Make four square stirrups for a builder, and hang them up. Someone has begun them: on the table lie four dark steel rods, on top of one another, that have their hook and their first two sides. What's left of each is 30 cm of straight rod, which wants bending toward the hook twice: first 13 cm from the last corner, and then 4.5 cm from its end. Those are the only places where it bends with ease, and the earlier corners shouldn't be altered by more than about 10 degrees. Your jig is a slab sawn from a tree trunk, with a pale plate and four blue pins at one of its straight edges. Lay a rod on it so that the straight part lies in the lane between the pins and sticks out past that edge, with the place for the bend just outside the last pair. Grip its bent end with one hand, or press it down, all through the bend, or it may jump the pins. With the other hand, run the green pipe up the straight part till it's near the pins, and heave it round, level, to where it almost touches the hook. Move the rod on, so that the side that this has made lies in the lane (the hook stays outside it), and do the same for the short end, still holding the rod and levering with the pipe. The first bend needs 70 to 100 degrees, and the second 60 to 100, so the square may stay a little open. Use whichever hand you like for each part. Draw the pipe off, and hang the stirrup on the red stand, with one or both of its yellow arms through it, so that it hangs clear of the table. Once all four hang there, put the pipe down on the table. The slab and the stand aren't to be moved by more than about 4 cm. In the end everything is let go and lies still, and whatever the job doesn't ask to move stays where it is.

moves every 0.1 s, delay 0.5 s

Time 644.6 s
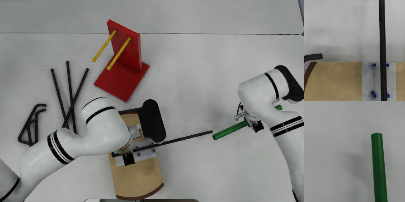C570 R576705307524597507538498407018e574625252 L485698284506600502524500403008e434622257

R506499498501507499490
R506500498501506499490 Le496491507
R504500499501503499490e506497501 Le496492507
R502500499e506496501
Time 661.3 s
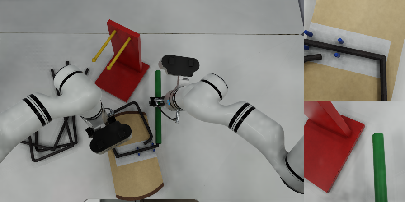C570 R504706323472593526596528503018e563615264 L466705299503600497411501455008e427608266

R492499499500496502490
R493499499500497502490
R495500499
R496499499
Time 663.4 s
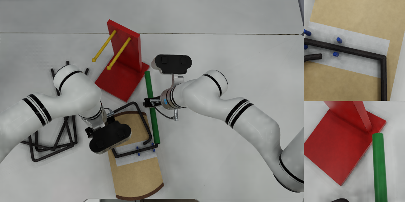C570 R500706322468592523595531509018e562615265 L465705299502600497411501455008e427608266

R505487524501501501490 L502485500
R505491535501500502490 L502490500
R504494528 L501494499
R516497513500506500490 L500495499499496497492
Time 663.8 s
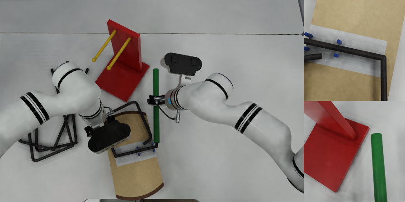C570 R504701323469591527594533498018e566614265 L466700299503600497410501456008e426606267

R531500507500510499490 L499494499498491494492
R545503508500511498490e524508491 L497495499498489493492
R533503506500507498490e515507493 L498497499498493495492
R529505496499510497490 L499496498498491493492
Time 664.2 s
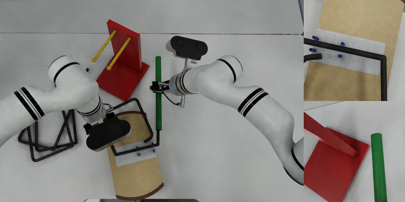C570 R505697332466590527594535498018e565611267 L466696299503600497410502457008e424604267

R533505488497515496490 L499493499498487490492
R529506492498510495490 L497495499498491493492
R530506493498510495490 L498495499498490492492
R533505489497514495490 L501493499498487489492
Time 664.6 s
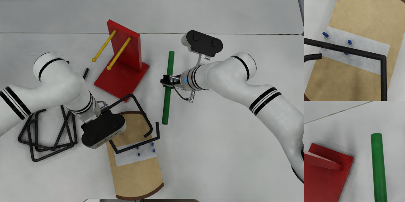C570 R514696335469590531592536488018e569612265 L466694299510599496415507447008e420604266

R529505492497510495490 L497496500498491493492
R529504493498510495490 L497496499498491493492
R533504489497515495490 L501492500498487489492e485512481
R529505492498510495490 L499495500499490492492e489510485
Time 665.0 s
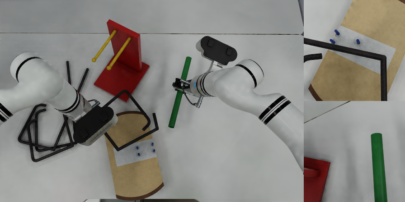C570 R523697331477592532590533471018e574614263 L466692299522598496424514436008e414605263

R528505492498510495490e504507493 L498497497498490493492
R533505489497515495490e504508492 L500493498498487489492
R527506490497510496490 L498495500499491492492
R526504491497510496490 L498496499498491493492
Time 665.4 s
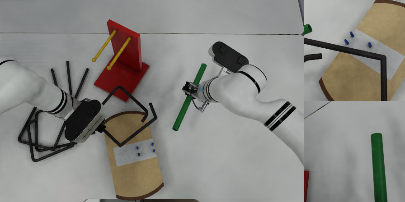C570 R532698327487594531585527454018e577615261 L465690300534594498437522425008e408607258

R533504489497515495490 L501492500498487489492
R528504492498510496490 L499495500499491492492
R527503491498510496490 L498496499499491492492
R533503488497515495490 L501491501499487489492
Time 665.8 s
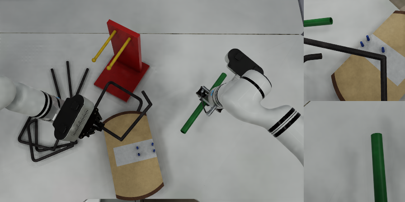C570 R542700323497596529577521439018e579617259 L465688300545589503453527416008e402611251

R528503491497510495490 L500495499498490492492
R528503492497511496490e500505496 L500495498498491492492
R534504488497516495490e500506495 L501491501499487489492
R528505488497511495490 L500494500499491492492
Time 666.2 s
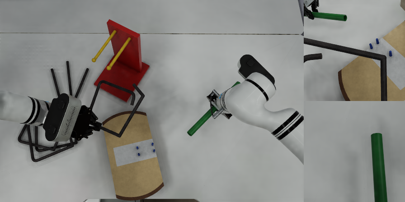C570 R551702319504597525567516427018e580617257 L464686300554584508468530410008e399614244

R526504489497510496490 L500495499498491492492
R533504488497515495490 L501491501498487488492e503515475
R528503489497511495490 L501494500499490492492e504512480
R527503490497510496490 L502496498498491492492
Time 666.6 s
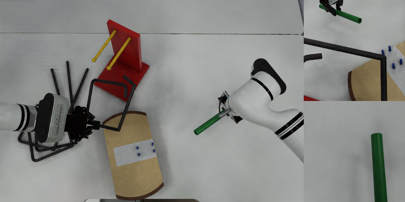C570 R562703314514597519550509414018e581618256 L463683301563576518489531406008e396617236

R534504487496515495490 L502493501498488489492
R528502489497511495490 L500495501499491492492
R513499497499503497490 L502495501499491491492
R505499501 L503492505498487488492
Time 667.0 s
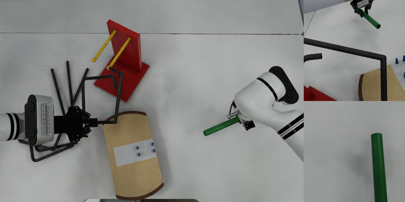C570 R570705309521597512537504407018e581619255 L463681301568569525506529405008e396621227

R506499500 L502492506496484487492
R505499500 L503492506496485487492
R505499500 L504494509496485487492
R505499500 L505495510496485487492
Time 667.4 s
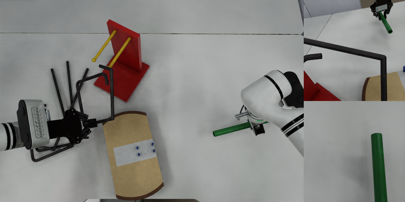C570 R578706306525597506525500403018e581619255 L463680301571563533520526406008e398624221

R504499500 L507495513495486487492
R502500500 L508497516494486487492
L509499519493486487492
L510500519492486487492
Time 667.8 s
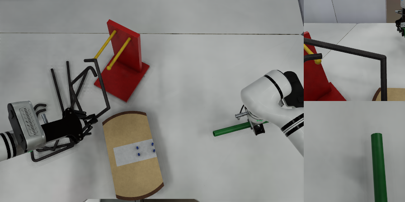C570 R578706306525597506525499403018e581619255 L463678304572552546546514412008e402629213

L512501522494488488492
L515500524495490489492
L518499528498494492492
L521498531503499495492
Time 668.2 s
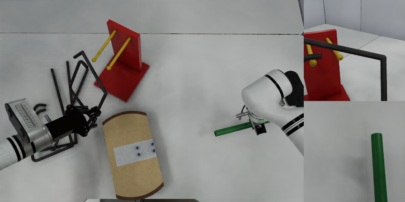C570 R579706306526596506525499403018e582619255 L465677311569544557565496424008e408633211

L520496527503500496492
L519495525502500495492
L517497524503501496492
L517496521502500496492
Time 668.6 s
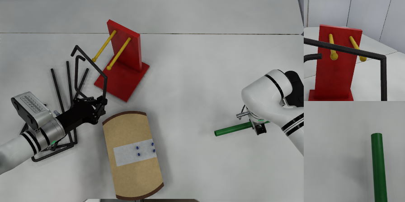C570 R579706306526596506525499403018e581619255 L469679318566540563573482435008e413635213

L516495516502501497492
L510496511e500497513
L508498508e499496511
L506501508501500498492
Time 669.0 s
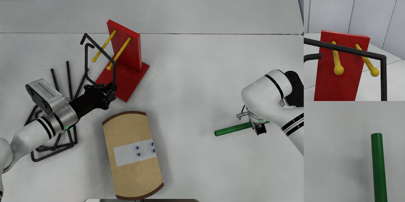C570 R579706306526596506525499403018e581619255 L475680329567535565573481435008e419637223

L505501508
L507499505
L507498504
L506499504
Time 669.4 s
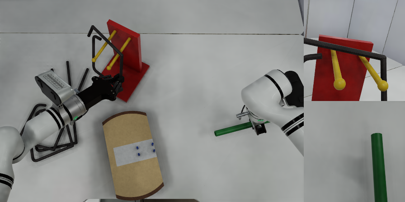C570 R579706306526596506525499403018e581619255 L480680335568532565572481434008e422636230

L506498503
L505498503e498497507
L505499503e498496507
L502499503
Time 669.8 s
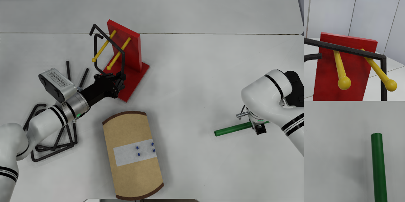C570 R579706306526596506525499403018e581619255 L480682338568531566573481434008e423635233

hold
hold
hold
L500499500501500499514
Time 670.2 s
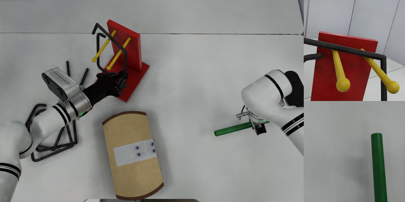C570 R579706306526596506525499403018e581619255 L482682339569531566572480434008e424635235

L500499500501500499511
L502499500500500499508
L502499499
hold
hold
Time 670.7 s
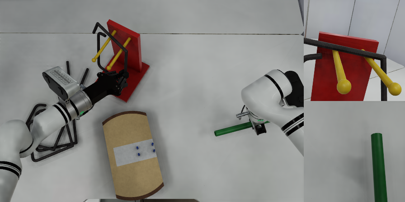C570 R579706306526596506525499403018e581619255 L482682339569530566572480434009e424634236

L491500493499500500500
L483497486497499500500
L473502483492497503500
L468508483487496505500
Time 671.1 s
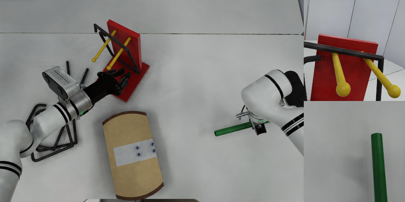C570 R579706306526596506525499403018e581619255 L483682339569529566572480434018e423634236

L465512486485495506500
L465513488484495507500
L466512488483495507500
L467510488484496508500
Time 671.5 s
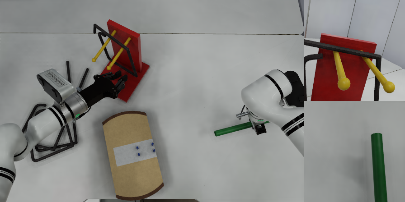C570 R579706306526596506525499403018e581619255 L479681336569532565572476435018e419634232

L470509489485496508500
L473509488484495507500
L476509487484494507500
L478508488485494507500
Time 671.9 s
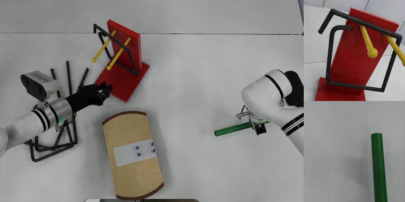C570 R579706306526596506525499403018e581619255 L467686329562551560578465449018e406628229

L480507487486494507500
L482507487485493508500
L484507486485492508500
L485506487486492507500
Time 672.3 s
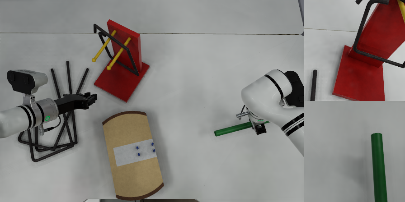C570 R579706306526596506525499403018e581619255 L456690323552570549585460467018e396618234

L486507486486492507500
L487507486485491508500
L489506487486491508500
L490506487486491508500e515498519
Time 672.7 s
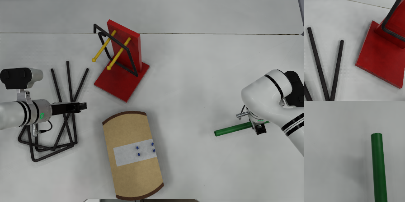C570 R579706306526596506525499403018e581619255 L448694317539585536592463487018e394611240

L492506487487491507500e517500517
L495505489489493505500
L496504491491495504500
L499502494495497502500
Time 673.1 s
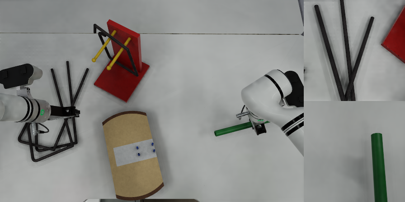C570 R579706306526596506525499403018e581619255 L442698311526594521596472509018e396607247

L500501495496498502500
L498502494495497502500
L499501495495497502500
L499501495495496502500
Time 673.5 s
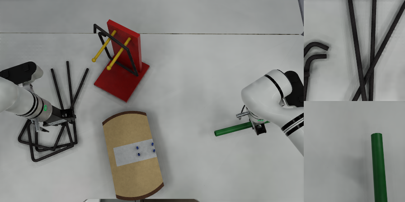C570 R579706306526596506525499403018e581619255 L438700306515599507595484525018e402606254

L499502495495497502500
L498502495495497502500
L500501496497498501500
L501500498
